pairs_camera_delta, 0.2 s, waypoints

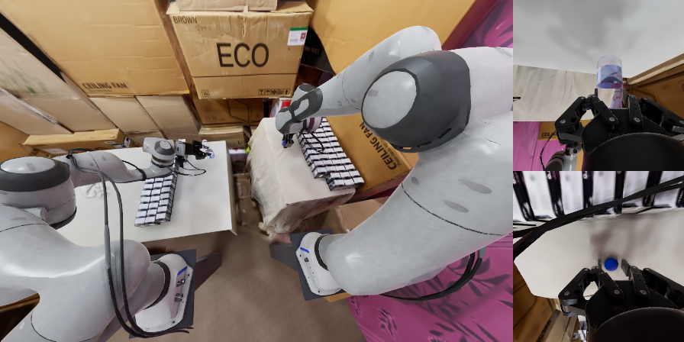R 168 -166 852, -8 45 89, 7 89 -44, 49. L -319 -133 958, 73 0 68, -37 -84 39, 54. Camera 904, 7 -44 -89

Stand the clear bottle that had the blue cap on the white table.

R: position x=+0 y=+0 z=+0 grip=-1 | L: position x=+0 y=+2 z=+4 rotation rx=+0.2 ry=+0.1 rz=-0.1 grip=-39
